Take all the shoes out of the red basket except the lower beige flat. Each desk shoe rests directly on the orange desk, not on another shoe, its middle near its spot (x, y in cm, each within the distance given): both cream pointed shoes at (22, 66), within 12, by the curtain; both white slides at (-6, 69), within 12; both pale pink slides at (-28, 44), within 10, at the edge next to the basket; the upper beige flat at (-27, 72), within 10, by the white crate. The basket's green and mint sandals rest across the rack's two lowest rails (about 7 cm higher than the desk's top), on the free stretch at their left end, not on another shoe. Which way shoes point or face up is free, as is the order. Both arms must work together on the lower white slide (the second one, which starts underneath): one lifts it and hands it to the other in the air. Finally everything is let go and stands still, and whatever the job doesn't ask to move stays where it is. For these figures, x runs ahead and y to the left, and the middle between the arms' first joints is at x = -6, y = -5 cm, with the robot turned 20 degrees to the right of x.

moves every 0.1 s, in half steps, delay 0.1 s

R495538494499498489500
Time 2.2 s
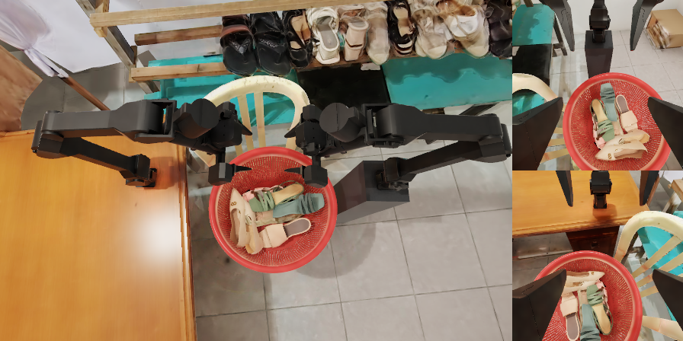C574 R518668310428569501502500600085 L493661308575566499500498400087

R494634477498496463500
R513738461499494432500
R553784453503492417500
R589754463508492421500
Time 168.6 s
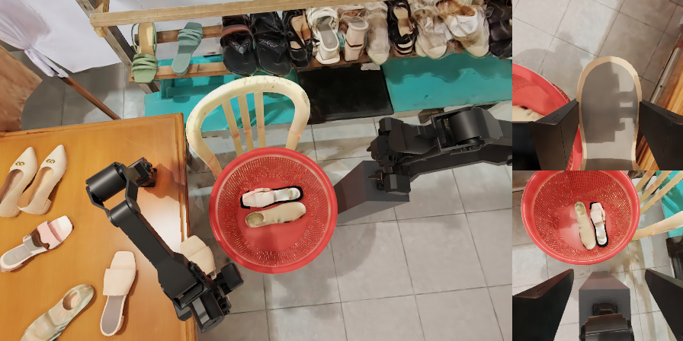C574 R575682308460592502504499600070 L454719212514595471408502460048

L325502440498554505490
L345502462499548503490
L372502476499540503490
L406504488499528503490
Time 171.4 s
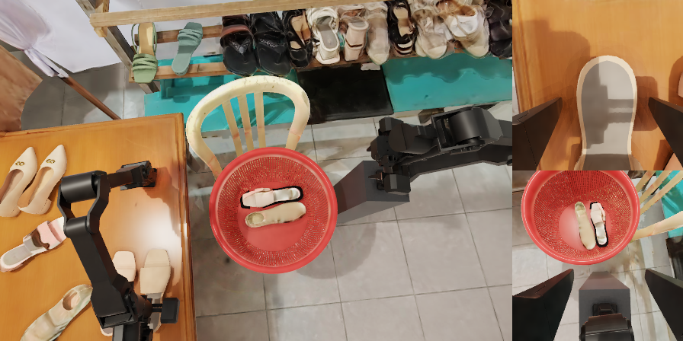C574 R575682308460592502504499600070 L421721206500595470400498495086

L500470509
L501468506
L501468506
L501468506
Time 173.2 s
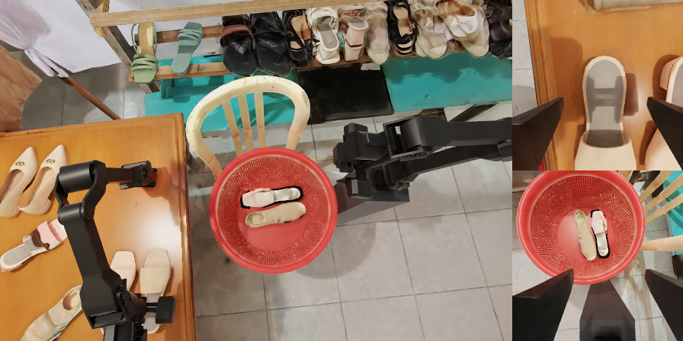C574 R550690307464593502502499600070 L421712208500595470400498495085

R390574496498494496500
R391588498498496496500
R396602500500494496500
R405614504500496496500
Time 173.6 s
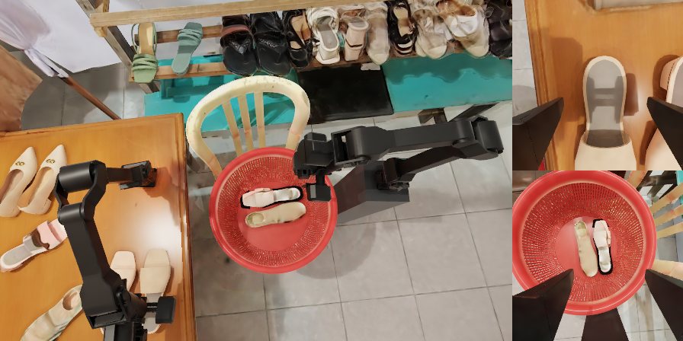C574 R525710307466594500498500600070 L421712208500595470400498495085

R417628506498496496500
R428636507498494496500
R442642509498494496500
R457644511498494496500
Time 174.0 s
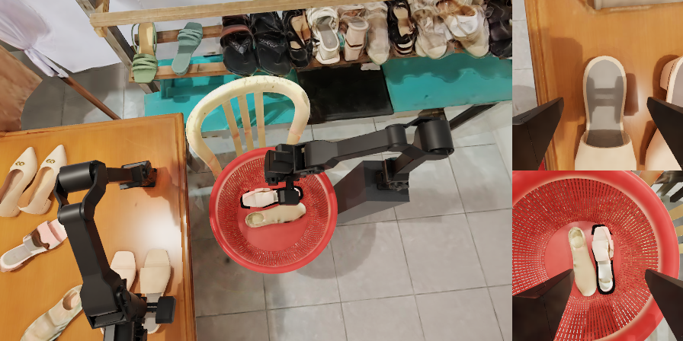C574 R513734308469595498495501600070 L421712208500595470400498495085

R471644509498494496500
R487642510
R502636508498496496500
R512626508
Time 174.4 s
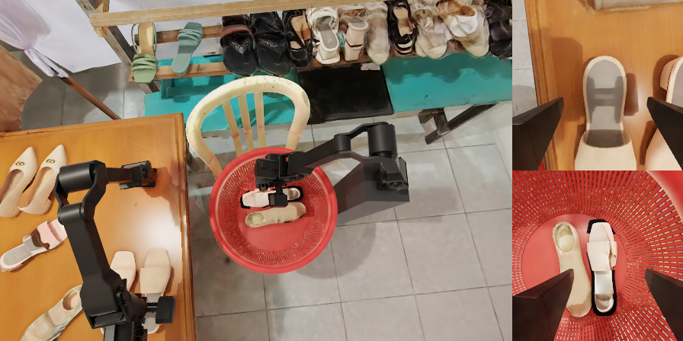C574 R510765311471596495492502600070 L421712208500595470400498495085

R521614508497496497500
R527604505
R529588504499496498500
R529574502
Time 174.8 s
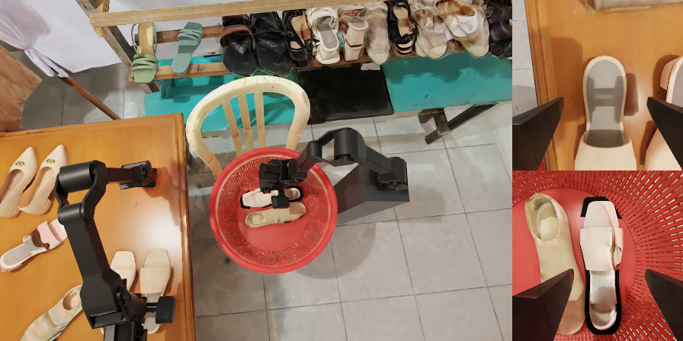C574 R515785312472596494490504599070 L421712208500595470400498495085

R527558501
R521540501499498498500
R513524500
R506510499
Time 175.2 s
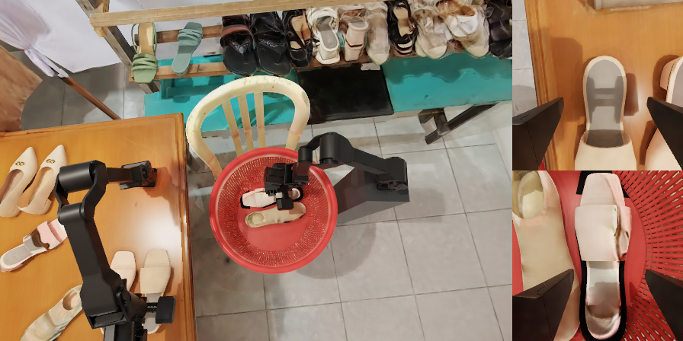C574 R519792312473596493489504599070 L421712208500595470400498495085

hold
hold
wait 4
R500512500
R497524499499500498500
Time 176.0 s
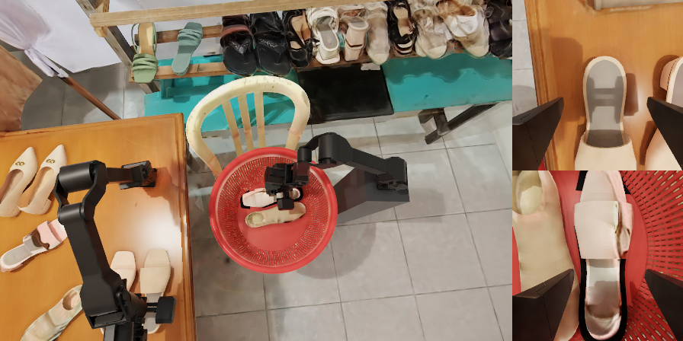C574 R519793312473596493488504599070 L421712208500595470400498495085

R499530498
R497530499498500496500
R498530496
R499528498500500496500
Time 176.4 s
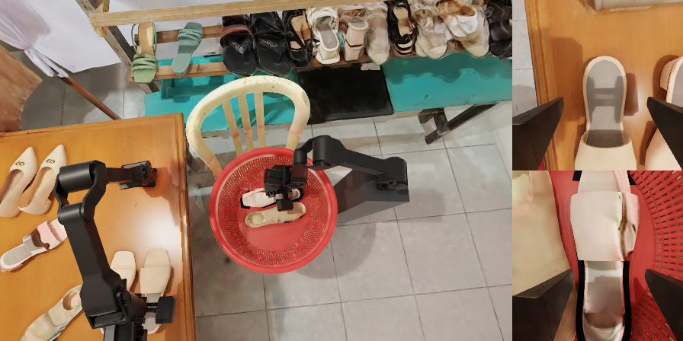C574 R519799311475597492488505599070 L421712208500595470400498495085

R499520498
R495518498
R494524496
R490528498
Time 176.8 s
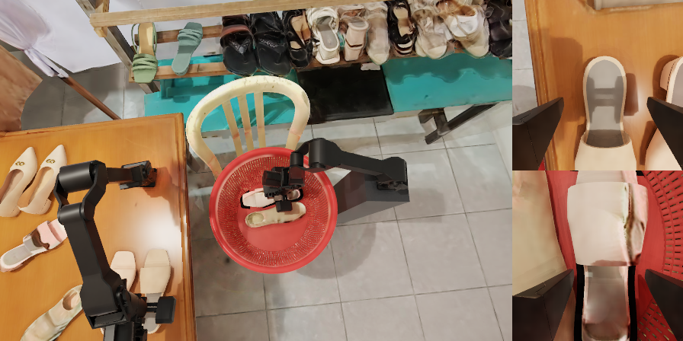C574 R518803311476597492488506599070 L421712208500595470400498495085

R492528497
R494522496
R496512500
R498504501
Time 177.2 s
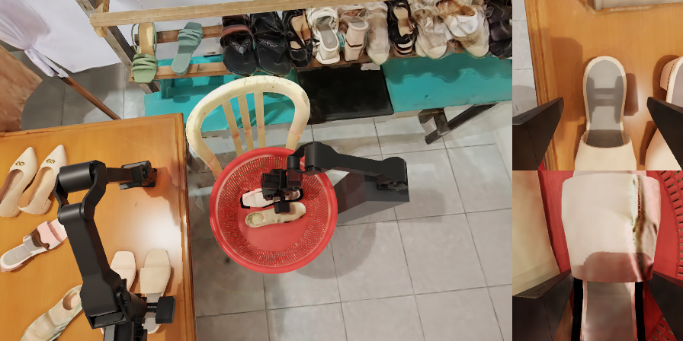C574 R517808310476597492488506599070 L421712208500595470400498495085

R499500498501500502488
R502500495500500500488
R502498495500500500460
R499500498500500500460
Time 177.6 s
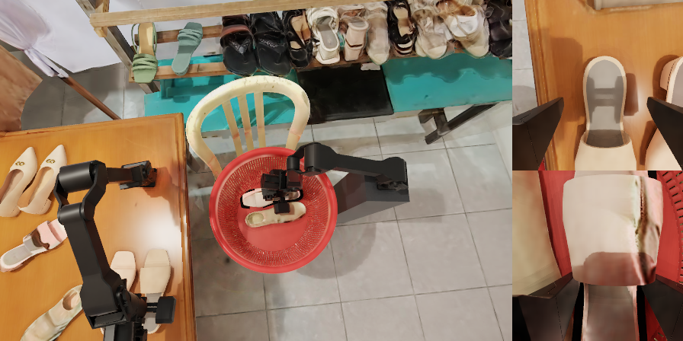C574 R517808310476597492488505599053 L421712208500595470400498495085

R502500499500500500460
R501500502500500500460
R501500502500500500460
R500500500500500500460
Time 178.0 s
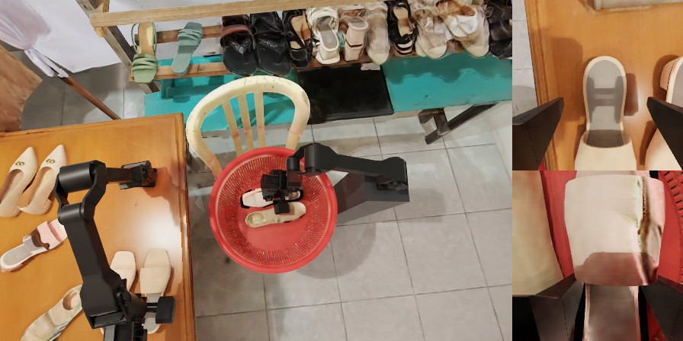C574 R517808310476597492488505599050 L421712208500595470400498495085

R502488499
R500476500
R500470500
R498468501
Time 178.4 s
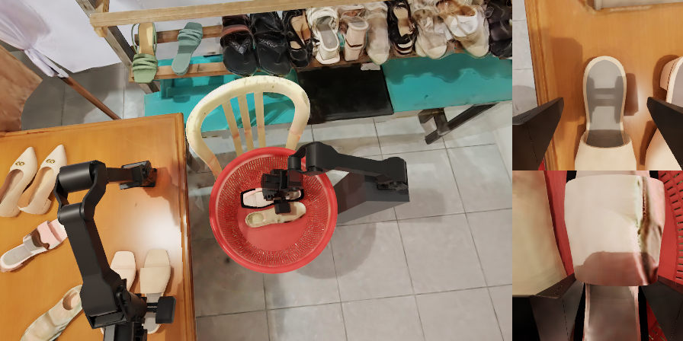C574 R517804310476597492488505599050 L421712208500595470400498495085

R498468501
R498470501
R498470501
R501470502
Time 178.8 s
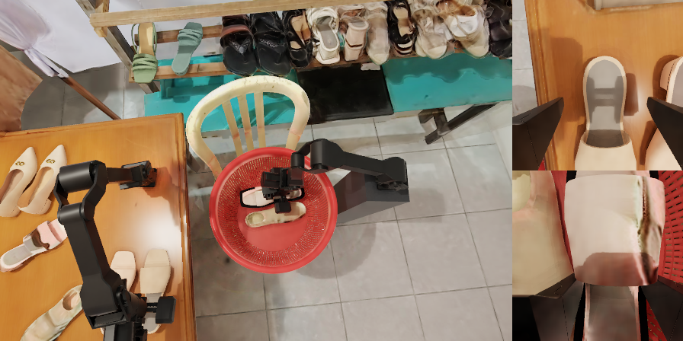C574 R517797310476597492488505599050 L421712208500595470400498495085

R498480501
R498494501
hold
R496498502
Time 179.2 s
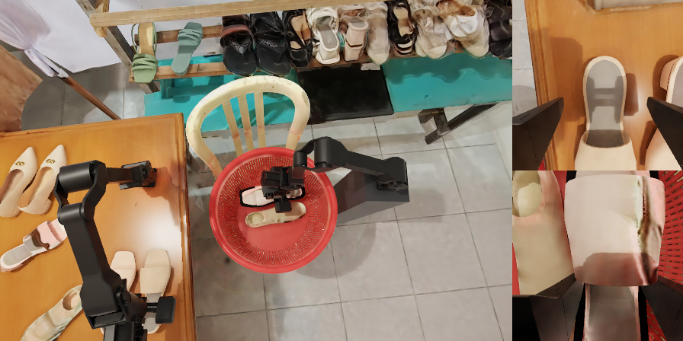C574 R517796310476597492488505599050 L421712208500595470400498495085

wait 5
R496492500
R491476500501502497490
R487452500
R485428500502502495490
R487410501501504493490
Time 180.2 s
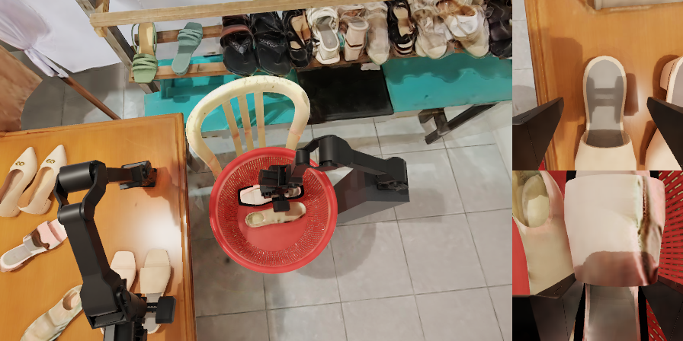C574 R514785310478597493489505599050 L421712208500595470400498495085

R491394500500506491490
R498384501501506493490
R509382500503504492490
R516386501503504492490
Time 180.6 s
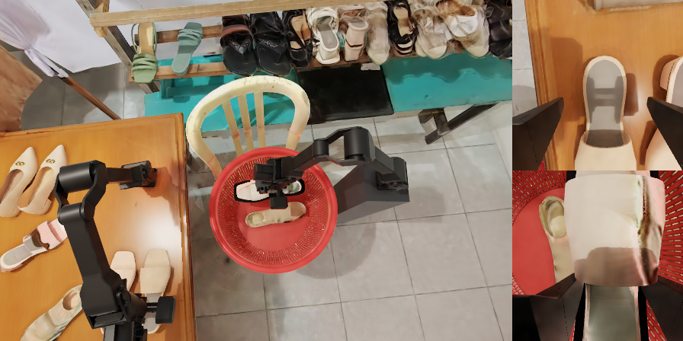C574 R513764310483598494493505600050 L421712208500595470400498495085

R522394501501504493490
R526412499501504493490
R524434500502504495490
R517460499
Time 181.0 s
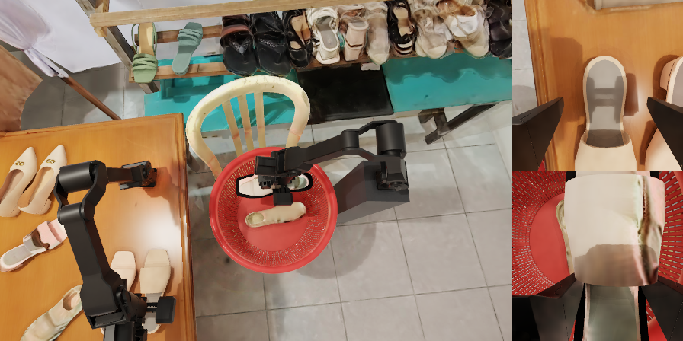C574 R518745310487599496496503600050 L421712208500595470400498495085

R509484500
R504498500
hold
hold
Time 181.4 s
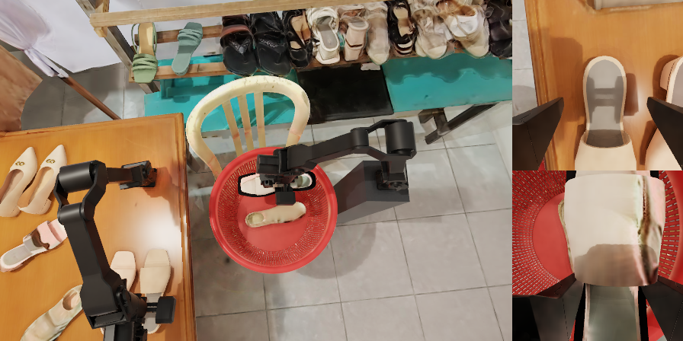C574 R518744310487599496496503600050 L421712208500595470400498495085

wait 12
R497492499
R489470501
R481442502502502504490
R475414503503502505490
R481394502504504505490
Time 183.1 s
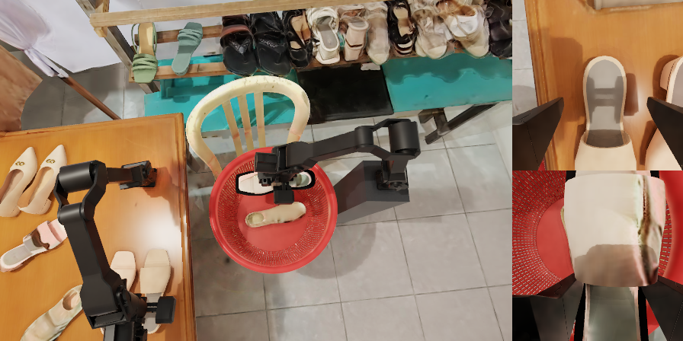C574 R515734310486599497497502600050 L421712208500595470400498495085

R487378501504502505490
R497370499503504505490
R509370500503504505490
R519380502504504505490
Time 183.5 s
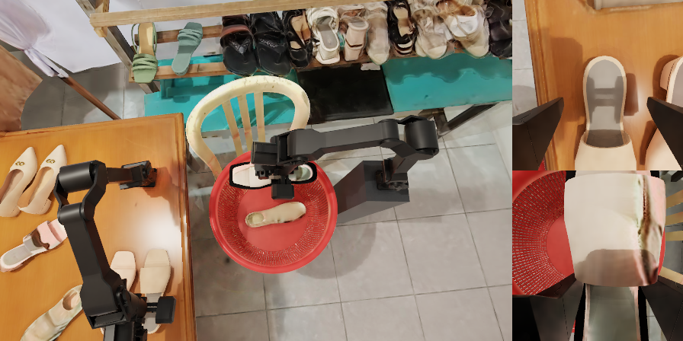C574 R515707310483598500500499600050 L421712208500595470400498495085

R522396501
R522420501502502504490
R517452499
R506480499
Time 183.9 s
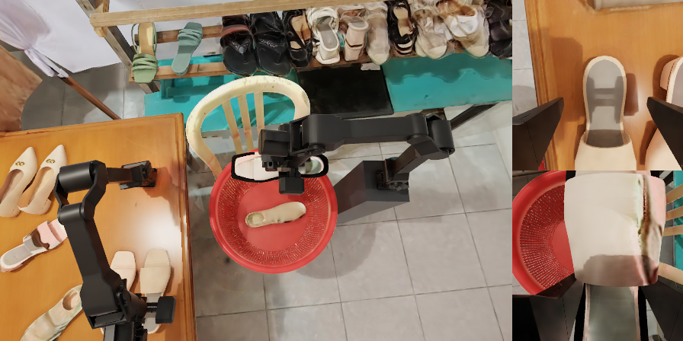C574 R518693310481598502501498600050 L421713208500595470400498495085

R500494500
hold
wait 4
L513494505497496499500
L547478520492486497500
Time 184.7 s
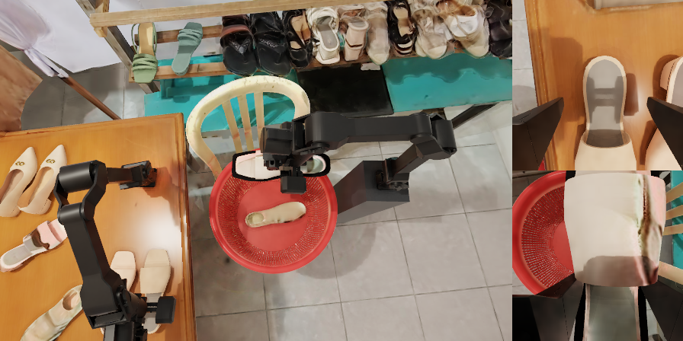C574 R519693310481598502501498600050 L423711209501595468400499493085

L589460545487472495500
L624442572478458490500
L638436601474450488500
L640436627472444482500
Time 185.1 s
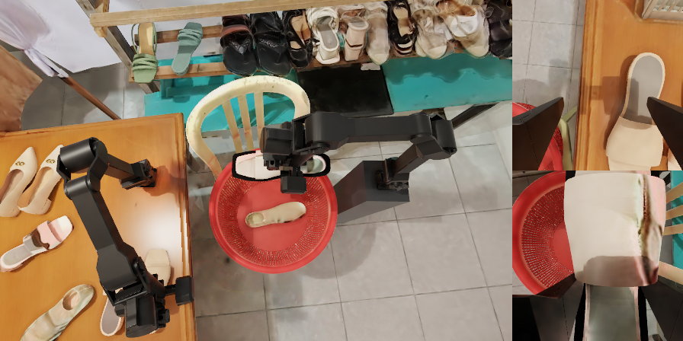C574 R519692310481598502501498600050 L447700225518588457406502465085

L629440645473442480500
L609448654476442478500
L583458649479446479500
L556472630482454480500
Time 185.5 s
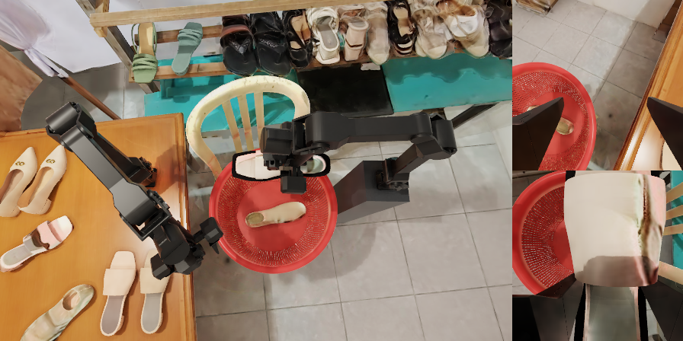C574 R519692310481598502501498600050 L466690254549576456428507431085

L534482601488464484500
L518490562493478490500
L506498523498492496500
L503500505
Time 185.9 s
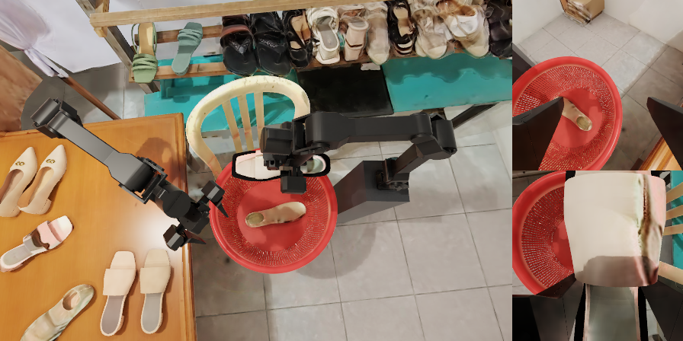C574 R519692310481598502501498600050 L470688264559570460438508422085

hold
hold
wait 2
L505500511499494498500
L524496542495480498500
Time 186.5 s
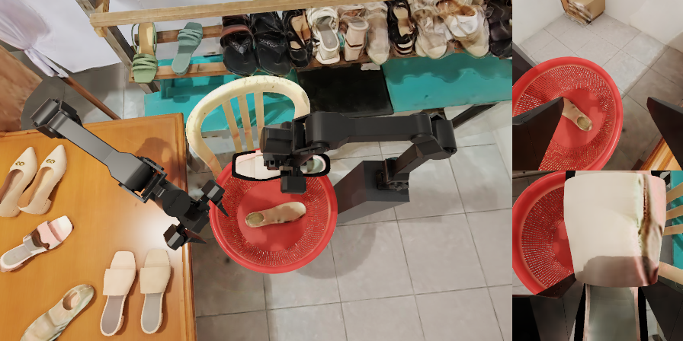C574 R519692310481598502501498600050 L470688265559570461439508422085

L542492582492462497500
L552488617490448498500
L549486638491440495500
L536486644490440493500
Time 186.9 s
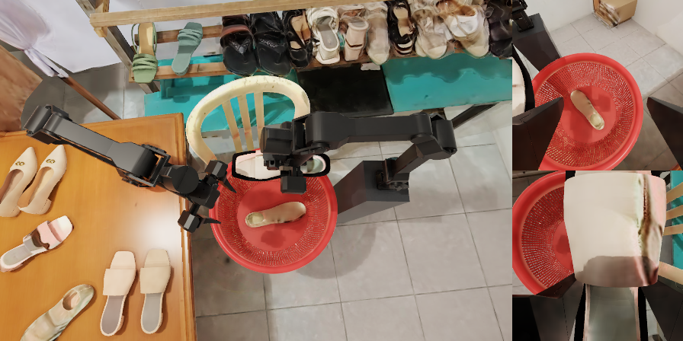C574 R519692310481598502501498600050 L479686285571567479468504405085

L520488634490444493500
L508490613492454493500
L502494570496472495500
L500498529499488498500
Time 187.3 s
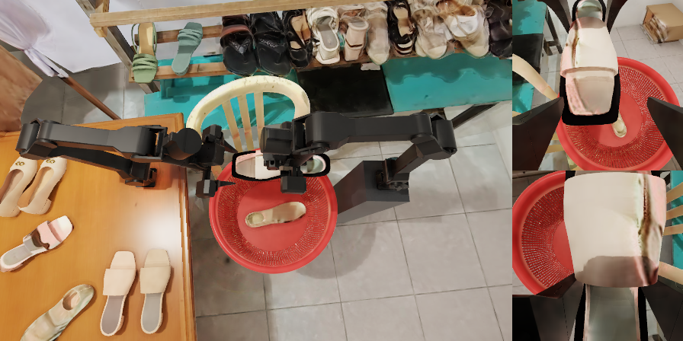C574 R519692310481598502501498600050 L483684307578563500500500400085

L498498505
hold
hold
hold
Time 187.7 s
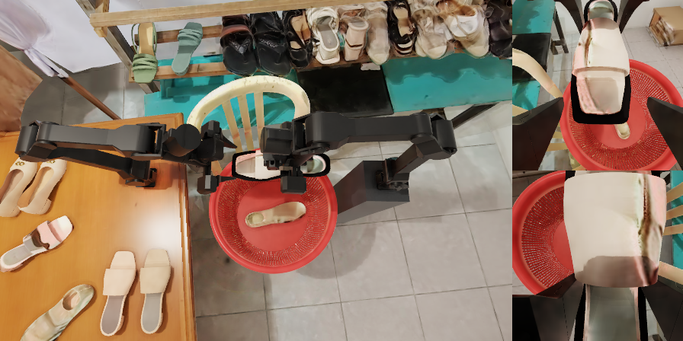C574 R519692310481598502501498600050 L482684308578563501501500400085

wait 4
L512504501499502498500
L522512501498502496500
L527516501
L527514501500502496500
L518512501
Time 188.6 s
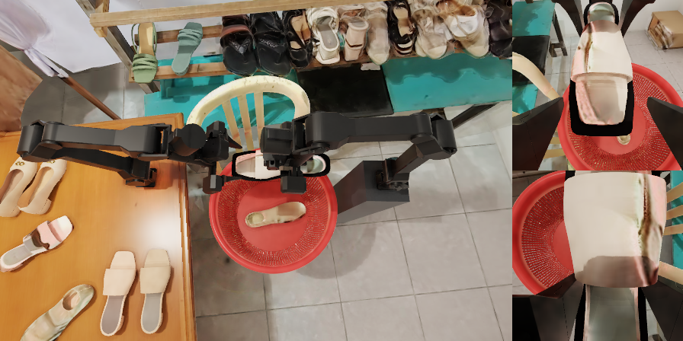C574 R519692310481598502501498600050 L487686308579561500500499400085

L518510501
L521510501499500498500
L521510501
L518510501501500497500
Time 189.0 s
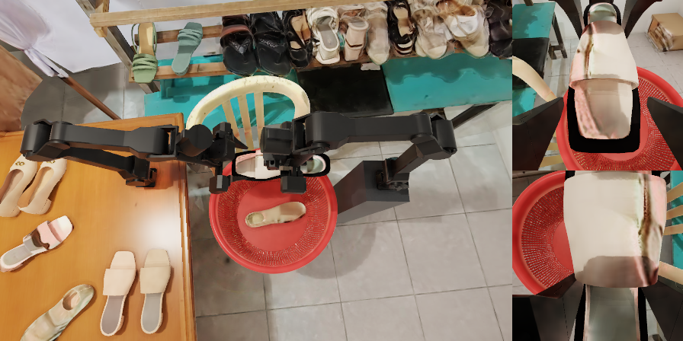C574 R519692310481598502501498600050 L491688308581559499500499400085

L515510500
L513510500501502497500
L513508499
L512506501
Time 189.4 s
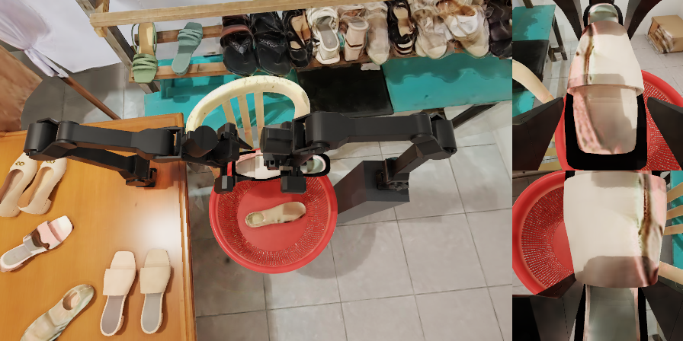C574 R519692310481598502501498600050 L494690309581558499500499400085

L510508498
L509506500
L508504498
L508506498
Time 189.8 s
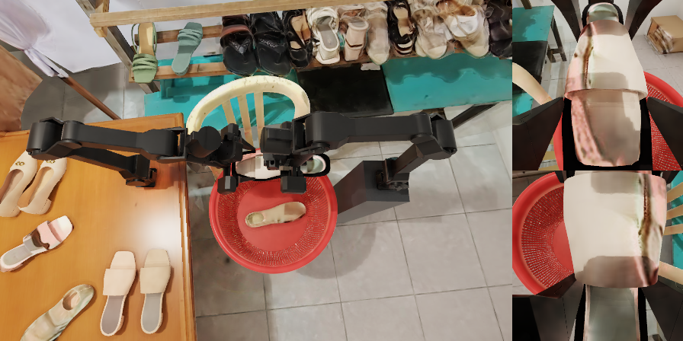C574 R519692310481598502501498600050 L495691309581558499499499400085

L508506498
L509504500
L508504498
L508504498
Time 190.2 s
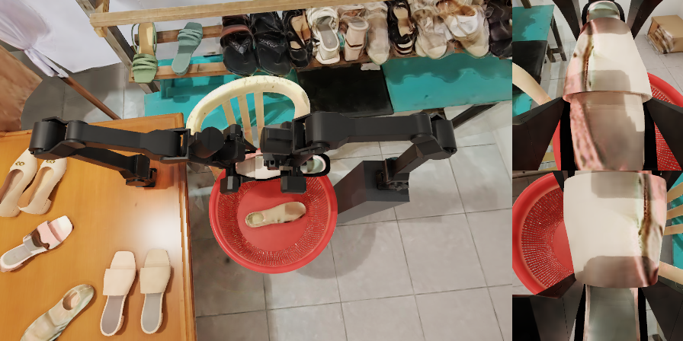C574 R519692310481598502501498600050 L497692309581558499499499400085

L509504500
L508506498
L508506498
L508504498
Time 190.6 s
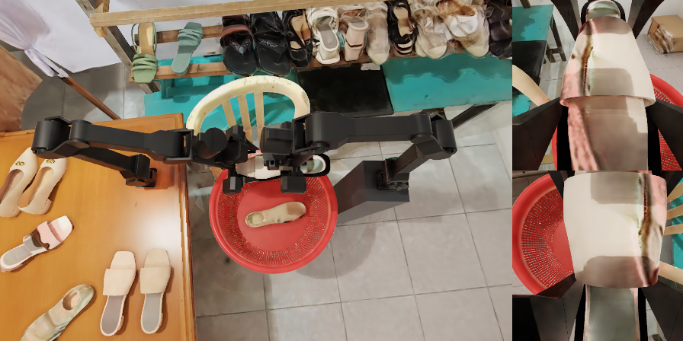C574 R519692310481598502501498600050 L498693308581558499499499400085

L504502500
hold
L500504500500500500460
L500504500498500501460
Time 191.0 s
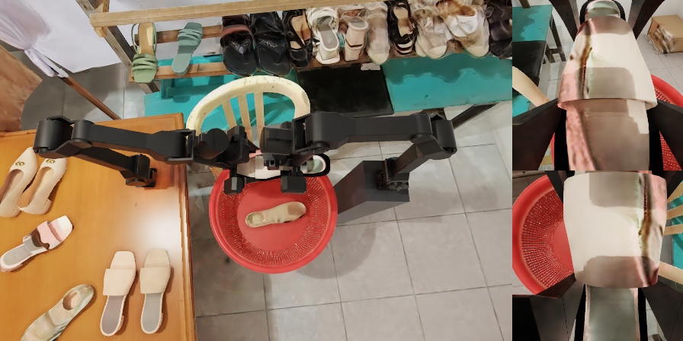C574 R519692310481598502501498600050 L499694308581558499499499400068

L502500499500500500460
L500500500500500500460
L500500500500500500460
L502500499500500500460
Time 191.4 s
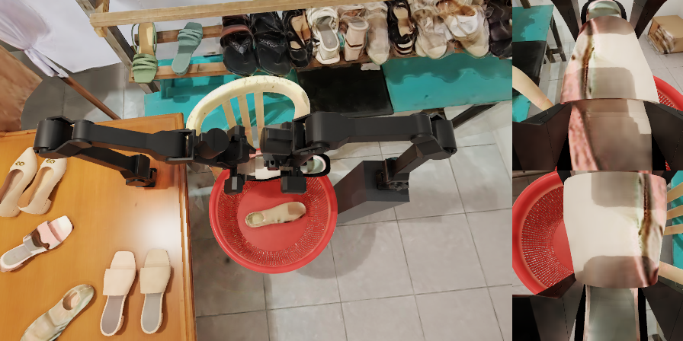C574 R519692310481598502501498600050 L499694309581558499499499400063

L500500500500500500460
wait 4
R500500500500500500528
R500502500500500500528
R500500500500500500527
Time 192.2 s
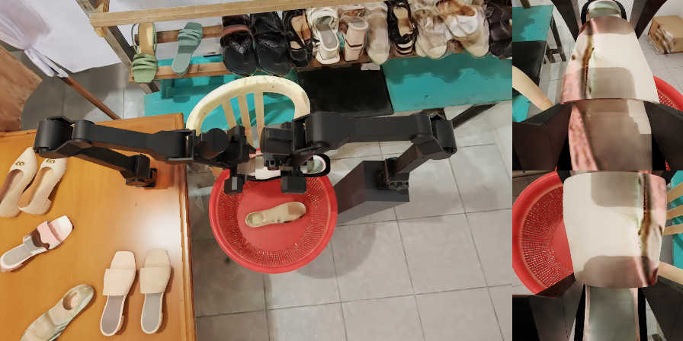C574 R518692310481598502501498600075 L499694308581559499499499400063

R500502500500500500506
hold
hold
hold
